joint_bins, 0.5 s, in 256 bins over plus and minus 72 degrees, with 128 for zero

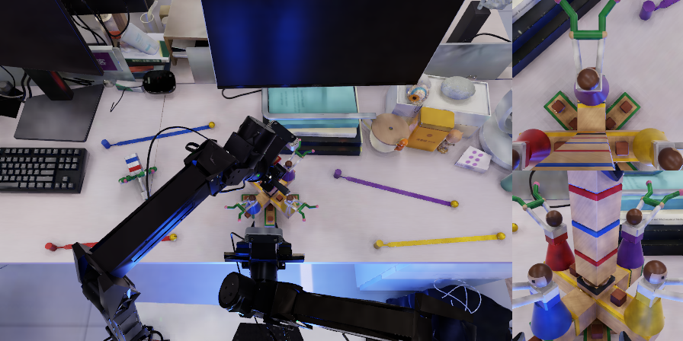R joints 76 97 56 -7 70 46, 241 12 163, 96 0 -26, 0 -100 1, 45. L joints -40 105 103 -54 0 4, 364 1 213, 39 -37 -84, -69 -73 1, 31. Camera 13 3 945, 43 4 -90, 4 -100 -3

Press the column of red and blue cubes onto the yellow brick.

128 128 128 128 128 128 133 128 130 126 125 127 128 53
